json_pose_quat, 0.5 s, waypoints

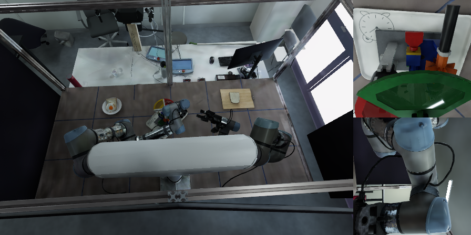R 378 -203 471, 34 92 21, -8 -19 98, 87. L 522 14 282, 33 39 -86, -78 63 -1, 8. Camera -192 -6 1651, 42 -3 -91, -7 -100 0
{"right": {"position": [0.378, -0.203, 0.471], "rotation": [0.139, 0.107, 0.621, 0.764], "gripper": 0.087}, "left": {"position": [0.522, 0.014, 0.282], "rotation": [0.242, -0.416, 0.870, 0.108], "gripper": 0.008}}

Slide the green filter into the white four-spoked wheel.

{"right": {"rotation": [0.139, 0.106, 0.621, 0.764], "gripper": 0.088}, "left": {"position": [0.523, 0.016, 0.266], "rotation": [0.242, -0.415, 0.870, 0.110], "gripper": 0.000}}
